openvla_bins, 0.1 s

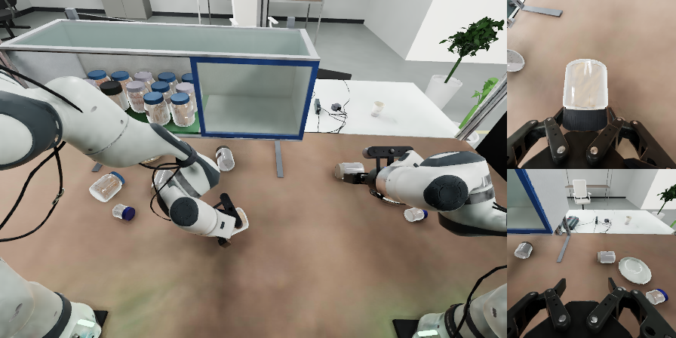R 354 24 789, 0 -6 100, 100 -1 0, 88. L -117 222 895, 14 35 93, 49 79 -37, 87. Camera 822, 3 -71 -71

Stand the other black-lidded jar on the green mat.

128 128 128 128 128 128 255 128 128 128 128 128 128 255
